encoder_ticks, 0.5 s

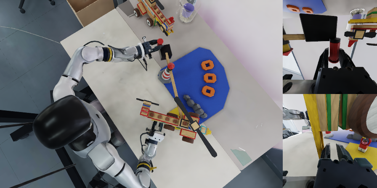R joints -12 -68 70 6 70 -60 12, 265 -165 73, 83 56 -1, 55 -82 -16, 15. L joints -86 46 -109 27 71 27 -10, 490 111 169, 95 -29 -12, 29 96 -1, 22. Camera 177 -135 900, 11 15 -98, 78 -63 0
1913,1279,2843,2122,2844,1361,2182,15,1070,2575,813,2357,2851,2360,1935,22

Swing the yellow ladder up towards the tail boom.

1953,1208,2851,1879,2579,1416,1891,16,1070,2575,813,2357,2851,2360,1935,0
